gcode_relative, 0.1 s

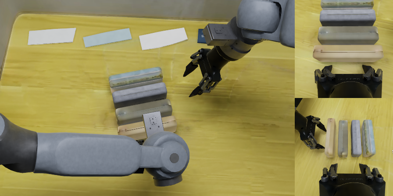R 482 -190 128, 2 43 -90, 100 -4 1, 59. L 391 -60 17, 40 -1 -91, -3 -100 -1, 83. Camera 96 21 1005, 39 -10 -91, -25 -97 0

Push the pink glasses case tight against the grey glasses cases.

T1 G91 G1 X-0.2 Y-0.4 Z0.1 A0.0 B0.0 C0.0 S60.4
T2 G91 G1 X0.0 Y0.0 Z0.0 A0.0 B0.0 C0.0 S83.1
